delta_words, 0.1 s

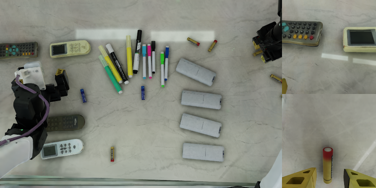R 367 824 298, 0 100 -2, 41 -1 -91, 28. L -307 797 218, -17 53 83, 98 4 17, 93. Camera 847, -1 98 20, 100 1 0

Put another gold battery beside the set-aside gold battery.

R left 1 down 11 away 2 tipaway 0 open 1 L right 0
